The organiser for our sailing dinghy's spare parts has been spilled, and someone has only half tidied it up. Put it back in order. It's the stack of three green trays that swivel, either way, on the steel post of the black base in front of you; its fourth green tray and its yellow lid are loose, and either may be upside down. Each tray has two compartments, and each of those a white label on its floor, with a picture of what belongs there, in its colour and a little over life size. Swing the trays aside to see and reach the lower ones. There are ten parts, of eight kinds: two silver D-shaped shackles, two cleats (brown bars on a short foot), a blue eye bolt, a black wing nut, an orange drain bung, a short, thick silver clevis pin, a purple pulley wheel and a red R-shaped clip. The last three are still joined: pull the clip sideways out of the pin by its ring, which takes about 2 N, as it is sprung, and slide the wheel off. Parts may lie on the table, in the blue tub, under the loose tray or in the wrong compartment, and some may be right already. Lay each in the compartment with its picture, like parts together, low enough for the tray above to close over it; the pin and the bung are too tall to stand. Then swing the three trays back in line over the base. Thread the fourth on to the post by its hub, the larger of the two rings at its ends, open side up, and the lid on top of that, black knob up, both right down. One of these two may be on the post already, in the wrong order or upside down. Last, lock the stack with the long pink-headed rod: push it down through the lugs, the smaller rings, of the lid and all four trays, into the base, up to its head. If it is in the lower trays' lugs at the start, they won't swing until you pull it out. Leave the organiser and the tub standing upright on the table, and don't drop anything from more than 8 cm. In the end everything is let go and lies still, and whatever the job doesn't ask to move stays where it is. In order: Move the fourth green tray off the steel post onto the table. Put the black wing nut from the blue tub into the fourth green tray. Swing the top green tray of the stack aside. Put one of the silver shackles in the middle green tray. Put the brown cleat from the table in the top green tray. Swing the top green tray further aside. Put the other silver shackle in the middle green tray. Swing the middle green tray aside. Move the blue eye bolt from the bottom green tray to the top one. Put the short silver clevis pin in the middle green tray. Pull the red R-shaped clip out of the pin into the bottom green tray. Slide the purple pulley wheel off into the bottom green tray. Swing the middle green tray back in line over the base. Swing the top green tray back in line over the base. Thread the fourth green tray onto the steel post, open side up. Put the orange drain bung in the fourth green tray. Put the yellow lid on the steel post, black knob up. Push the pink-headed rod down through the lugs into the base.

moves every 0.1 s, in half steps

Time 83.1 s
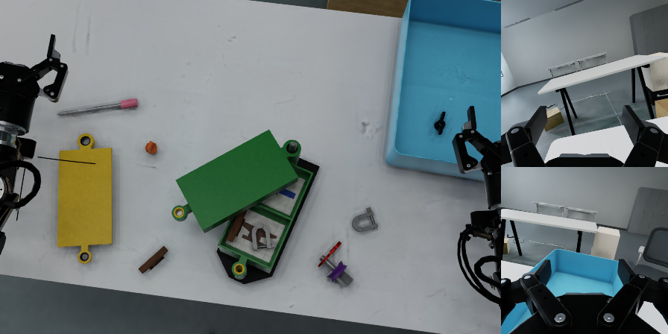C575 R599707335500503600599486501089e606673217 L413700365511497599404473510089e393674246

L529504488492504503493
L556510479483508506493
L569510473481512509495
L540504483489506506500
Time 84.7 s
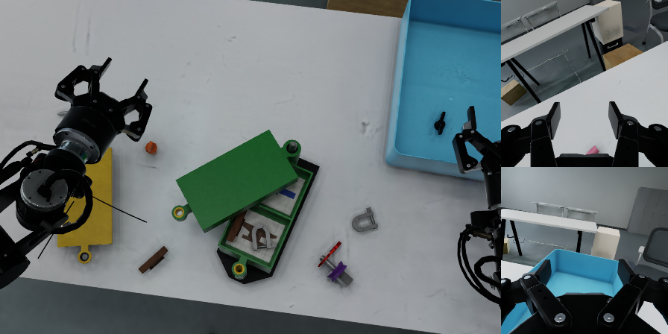C575 R599707335500503600599486501089e606673217 L454708348530542586415470544061e392668250

L549500486490508503492
L558508478485510506492
L575506472482514504495
L545500486490508503500
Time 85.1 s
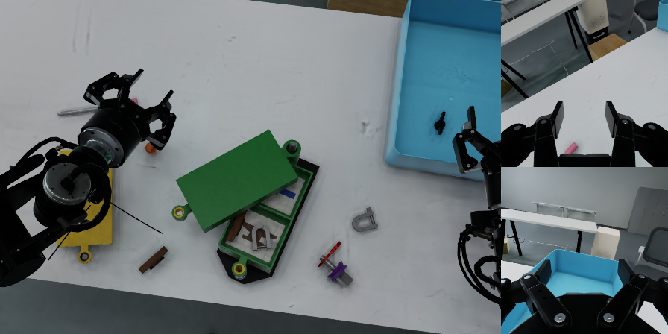C575 R599707335500503600599486501089e606673217 L465710343534552579420472553054e396668255

L545500486490508503493
L557508476483512506493
L573504474482514504495
L547498486490508503500e519472534
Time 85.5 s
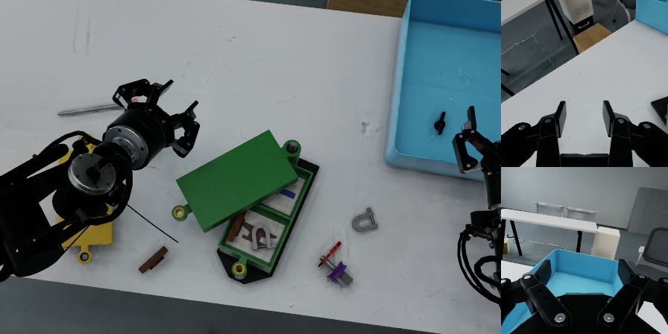C575 R599707335500503600599486501089e606673217 L476712338537562569425476562047e402668260

L546502484490508503494e519464538
L552502485487512508494
L568504477485514506500
L547500486490510501500
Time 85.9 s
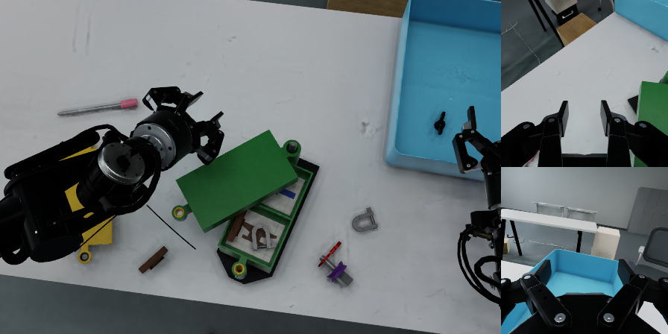C575 R599707335500503600599486501089e606673217 L487713334540569560431480569042e408663267

L546502484490510501500e528468529
L556508479485510506500e541456539
L568502479485514506500
L545498488492510503500
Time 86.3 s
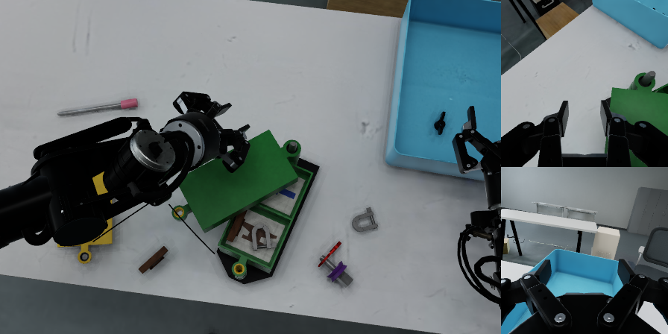C575 R599707335500503600599486501089e606673217 L497714330542576549437486576042e416656273

L543502486490510503500e537464523
L555510477485512506500e554452529
L564500481487512506500
L547498488490508503500
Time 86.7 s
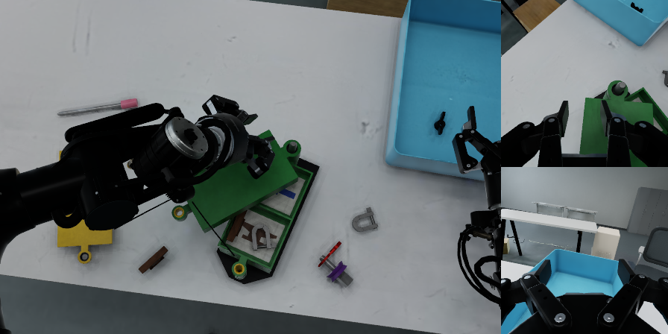C575 R599707335500503600599486501089e606673217 L508716325543582538443492582042e425649278

L537500489492508501500
L535504487492508501500
L533502488492508503500e539468507
L527502490494506503500e535468505
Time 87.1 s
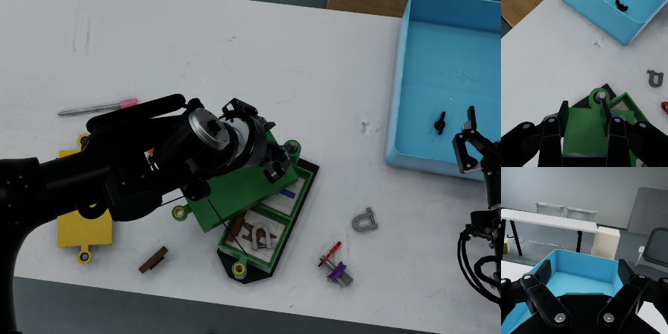C575 R599707335500503600599486501089e606673217 L514717322543585530447497585042e432645279

L522498497498504502500
L518500496496504501500
L515500494
L512502496498502502500e524470501
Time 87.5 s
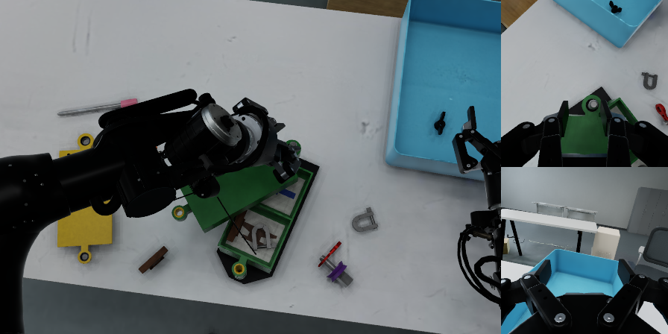C575 R599707335500503600599486501089e606673217 L518718321544586527449500586042e436643280

L513502494496504503500e528462500
L514496500
L510498499
hold
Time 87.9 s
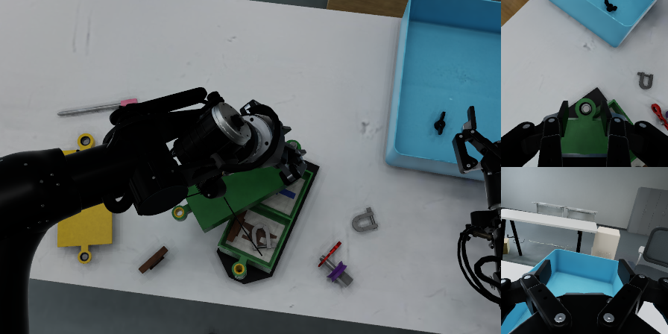C575 R599707335500503600599486501089e606673217 L520718320543587525450500587042e440639280

Le508486499
Le508486499
L500496502
hold
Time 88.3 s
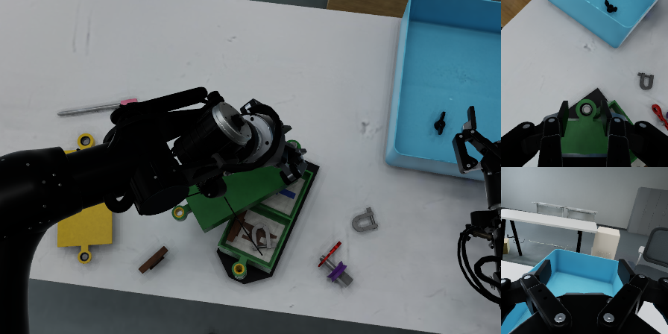C575 R599707335500503600599486501089e606673217 L520718321543587525450499587042e441637280

hold
hold
hold
hold
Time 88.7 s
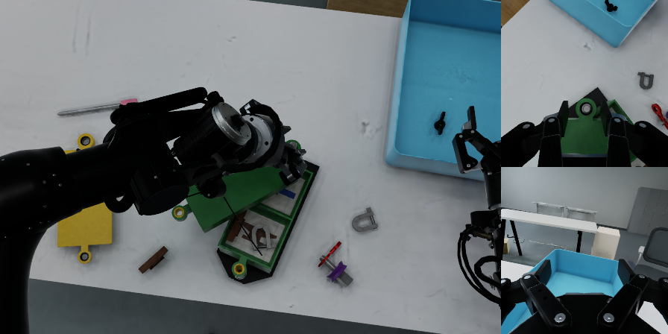C575 R599707335500503600599486501089e606673217 L519718320543587525450500587042e441637280

hold
hold
L502518502498500500500
L504532503
L502536502
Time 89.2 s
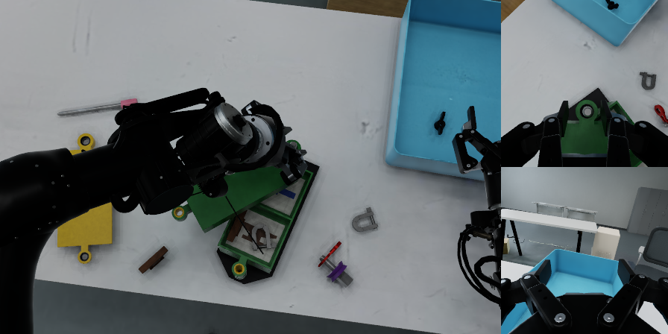C575 R599707335500503600599486501089e606673217 L520721321543587525450500587042e443639280

L504530499e520500497
L502524502e520494497
L503516504
L502512502
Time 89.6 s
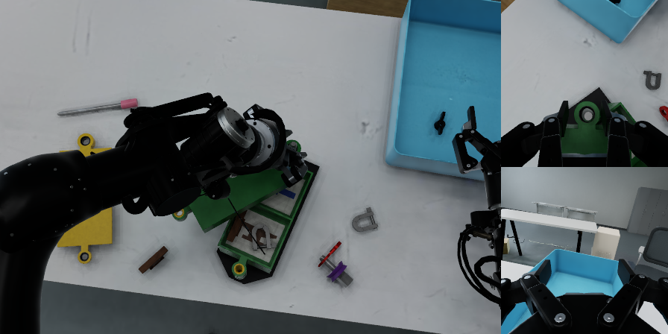C575 R599707335500503600599486501089e606673217 L521726321543587525450500587042e445639279

L502514500
L500516502
L500516502e514500498
L500514500e514496498
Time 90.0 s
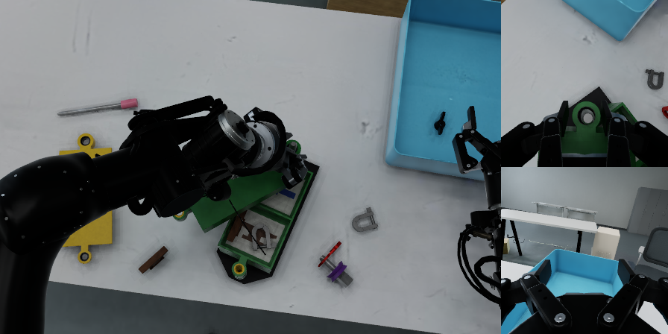C575 R599707335500503600599486501089e606673217 L521729321543587524450501587042e447640279

L500504502500502500460
L500500502500500500460
L497500504502498502470
L499500504502500502470
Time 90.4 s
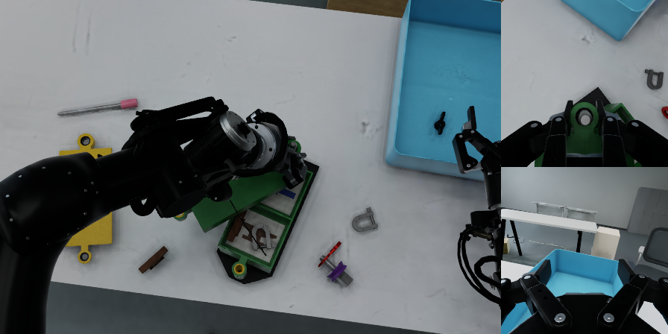C575 R599707335500503600599486501089e606673217 L521729321543587524451501587031e448640279

L499500504500500500470
L499500504
hold
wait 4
L499484504
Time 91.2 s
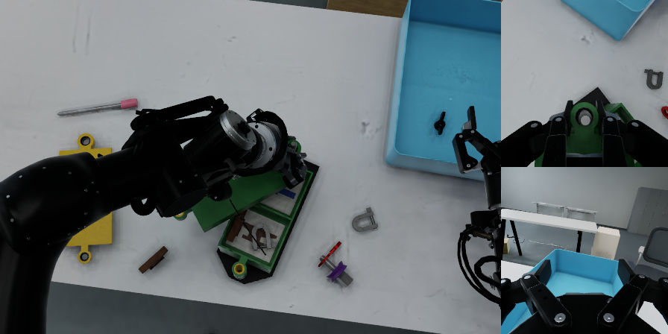C575 R599707335500503600599486501089e606673217 L521729321543587523451501587031e448639279

L499466504
L499454504
L501454504
L501456504
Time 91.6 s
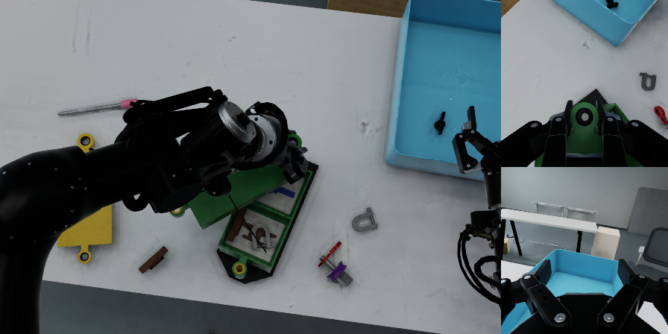C575 R599707335500503600599486501089e606673217 L521721321543587524450501587031e446634279

L500456502
L500454502e501456494
L502454502e505454493
L504472499
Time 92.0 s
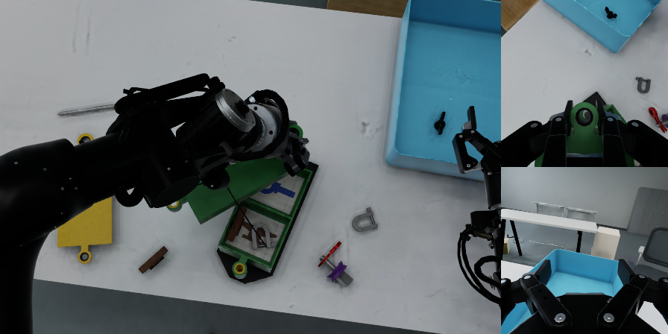C575 R599707335500503600599486501089e606673217 L521713322543587525450500587031e446628278

L503492496
L501502494
L501500494
L501500494
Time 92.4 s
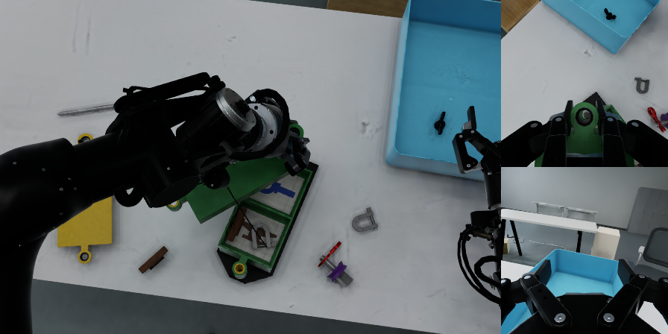C575 R599707335500503600599486501089e606673217 L521712322543587524450500587031e446627278

hold
hold
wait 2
R476494483500488498490 L501492496499496490490
R451486466499478494490 L503482494497492478490
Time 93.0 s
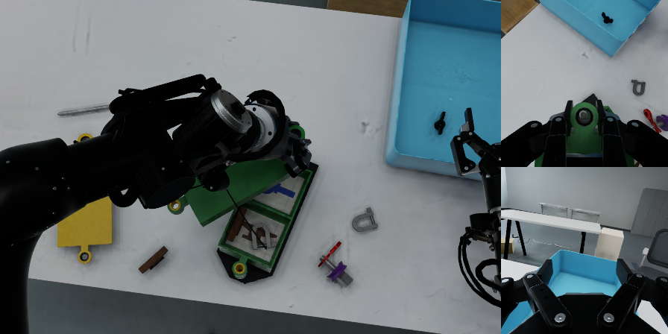C575 R595706333494503600599485506083e607672216 L522711321547585524449504586031e444627278

R451488462499476494494 L501482494497490478490
R450488460499476494489 L499484494495490478490
R446488459499474492490 L501482494493492477490
R451488462499476494494 L499484496493492479490
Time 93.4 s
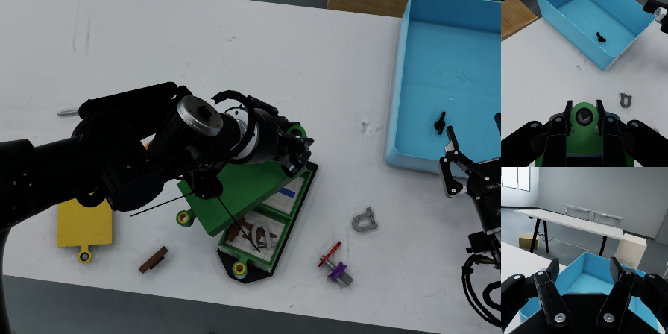C575 R584703325476504597595480524070e611667211 L522707320559577525445515582031e435628279

R453488462501478494489 L499484494493492477490
R446486457501474494489 L501482492493492475490
R448488460499476496493 L499484494493492479490
R451488462501476494489 L501484494491494477490
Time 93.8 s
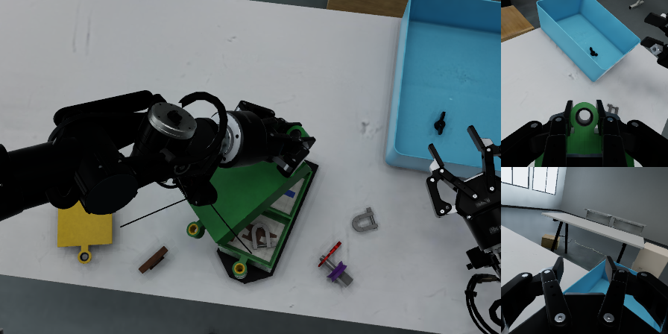C575 R573700317460505591588476540057e613662208 L523703318570567525445529578031e428630278

R444486459501474494490 L501482492491494475490
R453488462501478496494 L499486494491492479490
R451488462503476496489 L501484494491494477490
R446488459503474494490 L501480494491494475490
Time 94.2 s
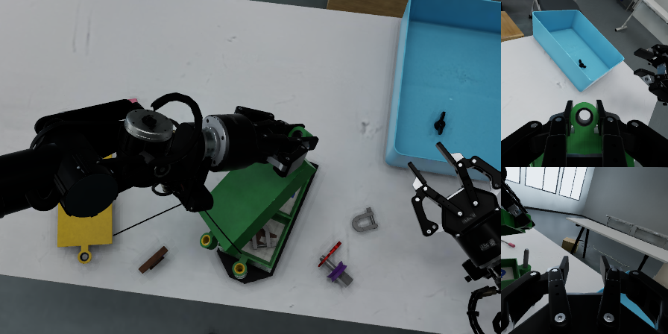C575 R562698309444505583579472555044e614659207 L524698317580556524448543574031e422634278

R451486462501476496494 L499484494491494479490
R451484462501476496489 L501484494489496479490
R444484459503474496490 L501482494489496475490e471538492
R449484462505476495494 L499484496491496477490e473540492
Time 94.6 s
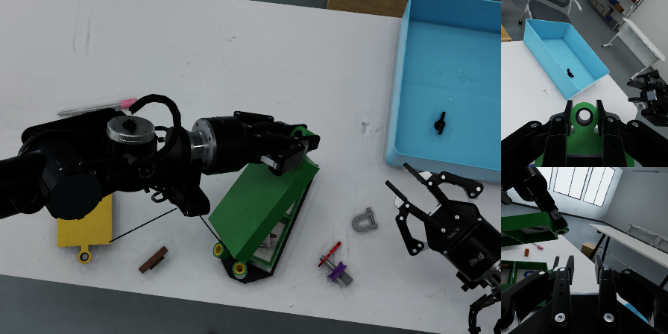C575 R552695301430506572567469568031e615656207 L524694316587544523454556569031e417639276

R451484464506476497500 L499486494489496477490
R446484461504474497500 L501482494487498476490
R449484462503476496500 L501484494489498479490
R449484462505476495500 L499484496489498479490
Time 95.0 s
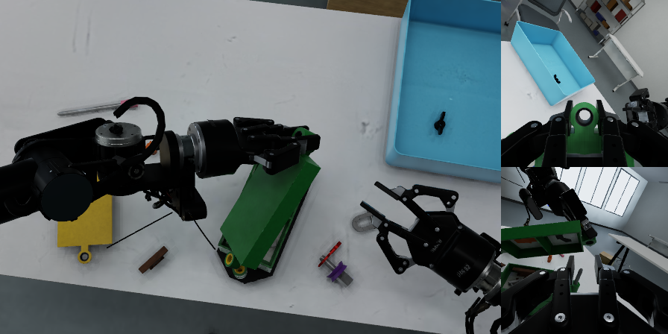C575 R541692293419506558553465577031e616655208 L525690314593531520464568564031e414644275

R444484459506474497500 L501480494487498476490
R449484462504478499500 L500486498489498479490e487540490
R449484462504476499500 L499486496489500479490e488544487
R449486462506476497500 L499486494487500478490
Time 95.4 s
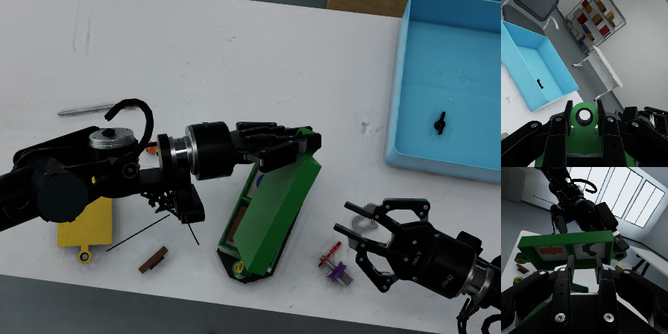C575 R530689285410506543538461584031e615655210 L525686313597517518476578558031e411651273

R453486468506478497500 L501488494487500481490
R469490478502486500500 L501492496492500489490
R487496492 L503484494489502481490
R496500497 L503476492484504470490e502556484
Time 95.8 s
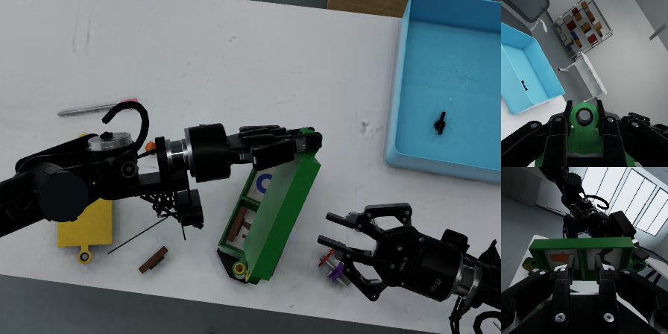C575 R525687281407505536531460586031e615656211 L525682311599504516488585552031e411655272

R500500500 L503480492484504470490e505564479
L501486494485504476490
L503486494487504481490
L502492498492502489490e504534485
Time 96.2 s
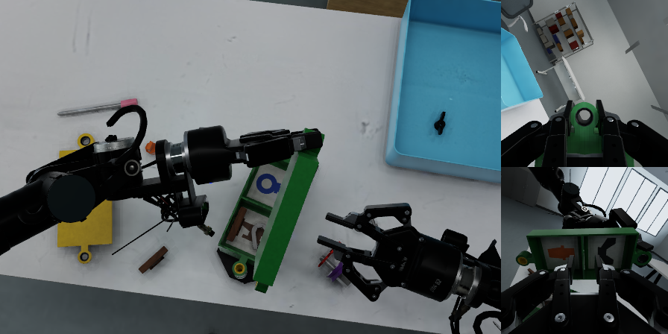C575 R525687281407505536531460586031e615656211 L525678310599490513503590544031e413664269

L501494496492502489490e506540483
L501490496490502485490
L503488494490504485490
L501486496490504483490
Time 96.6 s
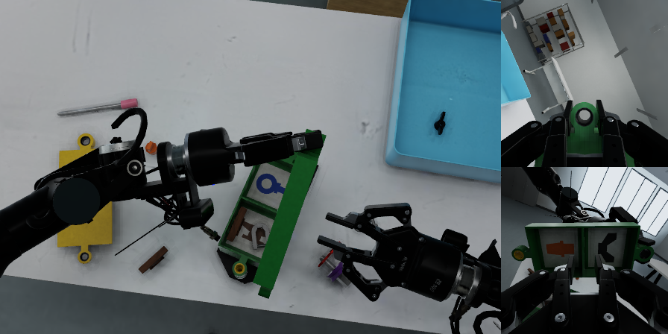C575 R525687281407505536531460586031e615656211 L525676309598481512513591538031e414669267

L502492498495502491490e512534484
Le506528485
hold
hold
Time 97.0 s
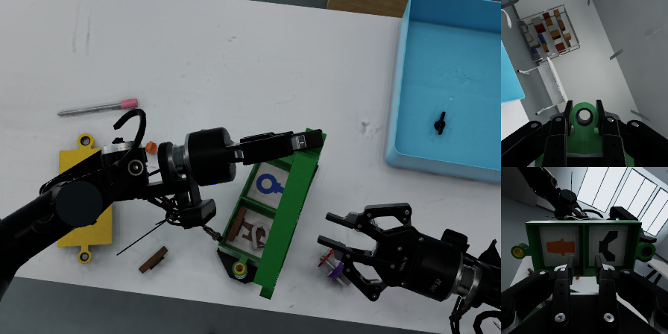C575 R525687281407505536531460586031e615656211 L525675309597479511515592537031e415673266

hold
hold
hold
hold
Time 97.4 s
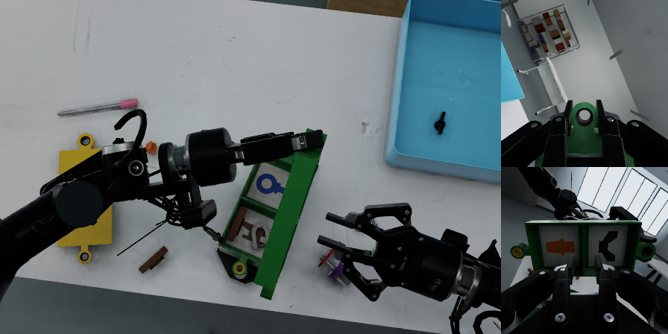C575 R525687281407505536531460586031e615656212 L526675309597479511516592537031e415673266

hold
R482502504502498500500
R465502511
R473498510
R477498507501498504500
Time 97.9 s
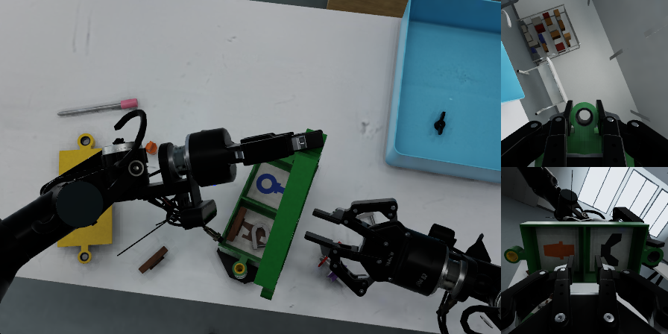C575 R520688283406505535530459586031e614659214 L526675309597479511516592537031e415673265

R475500509
R481500507
R485498506
R485500506
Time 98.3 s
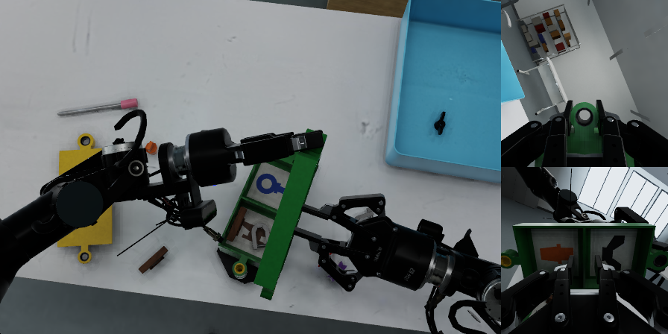C575 R517688284406504535530460586031e612662216 L526675309597479511516592537031e415673265

R482500504
R484500504
R484498504
R484498504
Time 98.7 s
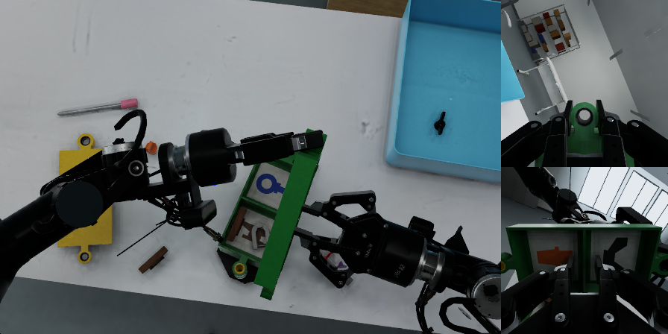C575 R514688286406504535530460586031e611663218 L526675309597479511516592537031e415673265

R486500504
R492500501500498500470
R498500500500500500470
R500500502500500500483
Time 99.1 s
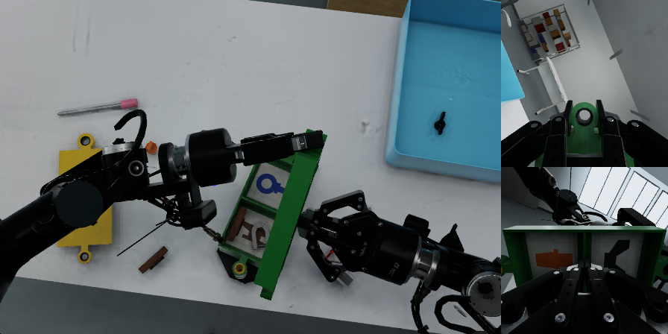C575 R512688286406504534530460587004e611664219 L526675309597479511516592537031e415673265

hold
hold
hold
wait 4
L500500500500500500522
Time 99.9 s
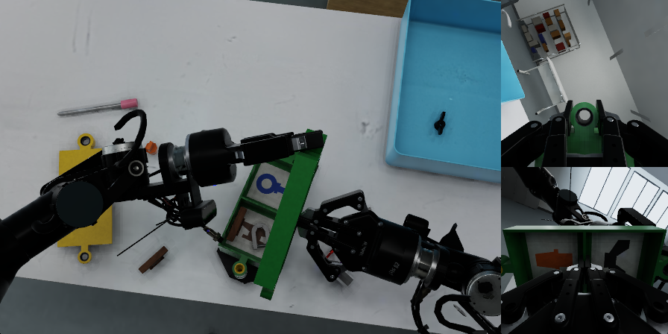C575 R512688286406504534529460587004e610664219 L526675309597479511516592537031e415673265

L500500500500500500522
L471508496500500500519
L441516494498498500505e460514469
L425524498e450514460
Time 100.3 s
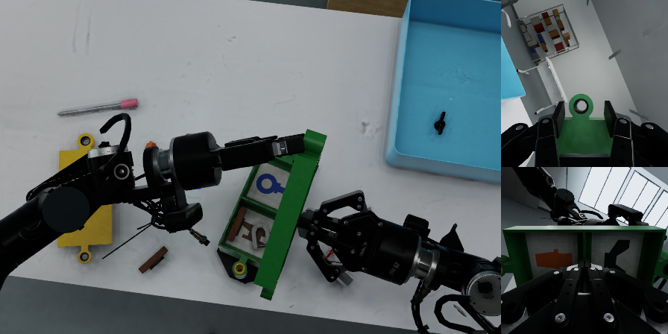C575 R513688286406505534529460587004e611664219 L518676308597478511516592537051e410674262

L452518500
R514510500493502493497 L454520504497490508500
R528522498486502486497 L442524504496484513500
R534528496483500482497 L426530506496482515500
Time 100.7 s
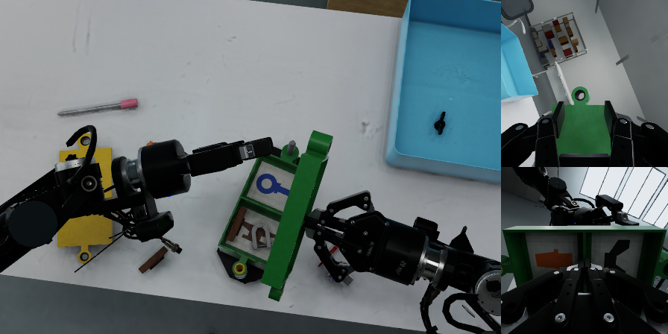C575 R516691286407513534528464589004e612661218 L508680308597484519508593535051e402673256

R522516497490500489497 L454520504497490508500e467506462
R522518497490500487497 L454520506495486511500e468506458
R529528494485502482497 L442526506492480513500
R534528496485502482497 L434530505494480515500
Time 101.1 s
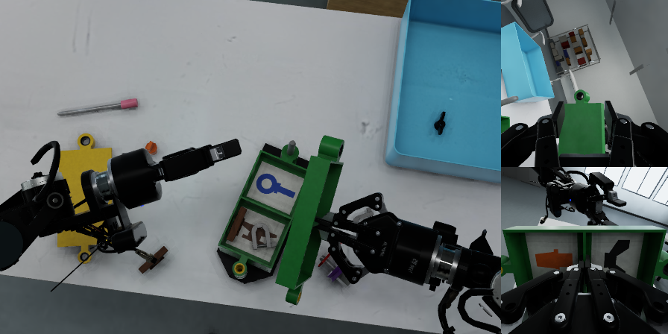C575 R522696285409526534525470592004e614656217 L497684309595492530497595532051e393672248

R534528496483502482497e508460503 L432530507494480515500
R536530497481504480497e509460505 L430532507492478517500
R536526497483502482497 L432532505494478517500
R534526496485502482497 L434530505494480517500
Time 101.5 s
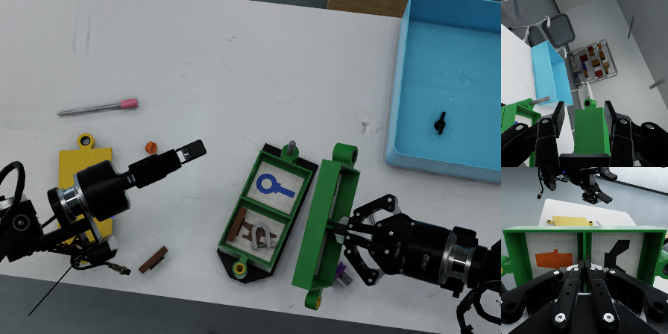C575 R528702284414542531524479595004e615650217 L484690311589504545483595527051e385666240

R536530499483506480497 L430532505492478517500
R534526498483506482497 L432528507494480515500e475476461
R534526496485504482497 L434530505494480515500e479476462
R536530495485504482497e501472508 L432532505492478517500
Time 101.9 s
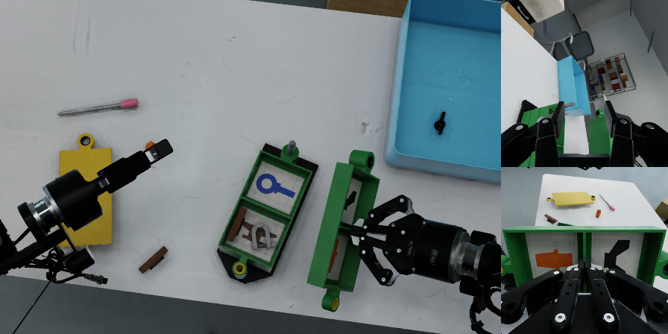C575 R536709284422556528525487596004e616646218 L471695313581515557469593519051e380661233

R534528498485506482497e500474512 L434532503492480517500
R536528499485508480497 L432530505494480517500
R536526497485506482497 L430530505492478517500
R532526496485506482497 L434528503492480515500
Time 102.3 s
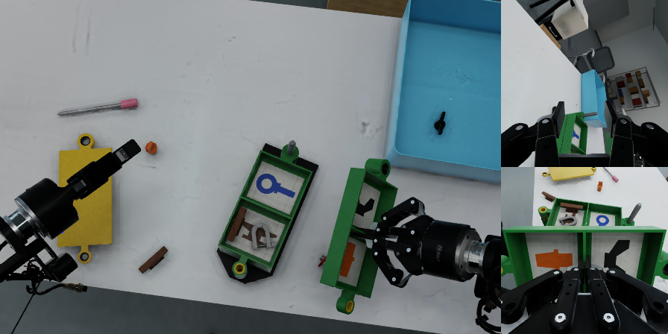C575 R543715283433570525529494596004e616643219 L457701314569526568457590508051e377654228

R536528499485508482497 L434528503494480515500e491480475
R534528498485506482497 L430530505494478517500e493482477
R534528498485506482497e496484519 L436530502492480515500
R538532497485510478497e495482523 L464518501495490509500
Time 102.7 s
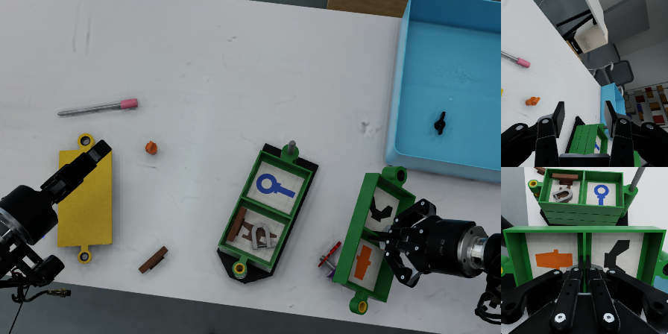C575 R551721282444581520534500594004e615641222 L445706315556535575448586498051e376650225

R548538498482512472497 L488506500
R550540497482512470497 L496502501
R550540497482512470497
R548540496484514472497
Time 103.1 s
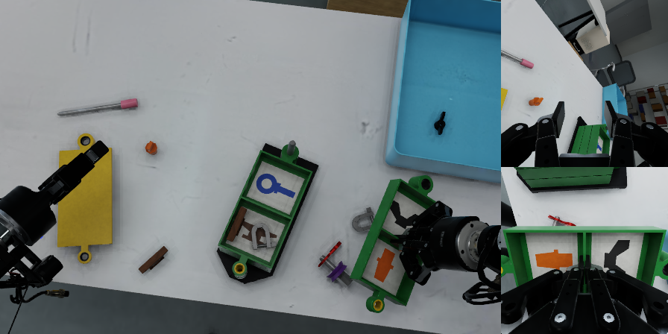C575 R561730281465593513544504590004e613641228 L444707315556536575448585498051e375650224

R548542496484514472497e483488539 Le501512490
R546540496486514472497e479486543 Le500514488
R541530503491510475497 L499504496
R528522500491508481497
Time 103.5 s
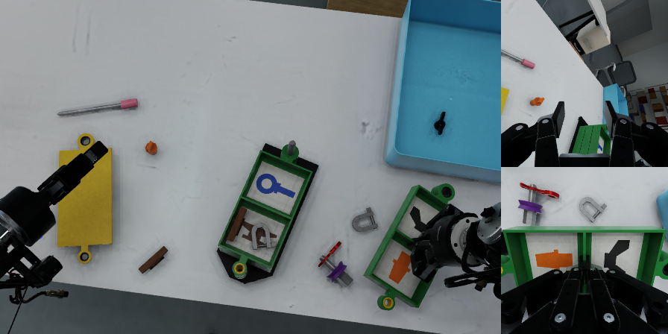C575 R570737280484598506553504585004e610639234 L444707315555536575447585498051e376651223

R516514498494504489497e482476529
R516510502497502490497
R518512502497504490497
R518512498497504490497
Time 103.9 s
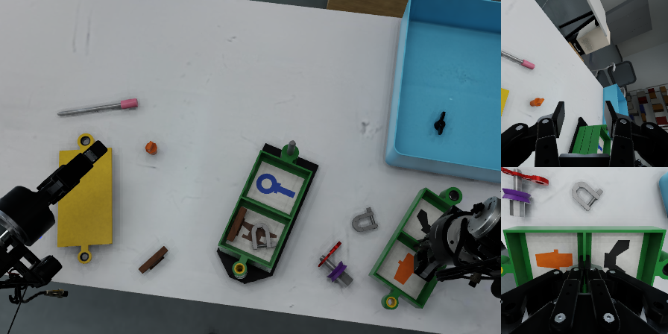C575 R574740280491600503556502583004e607637239 L444707315555536575447585498051e376651223

R514510500497504490497 Le503514490
R514510500497504492497e483486522 Le503514490
R514508500497502492497
R514508500497502492497
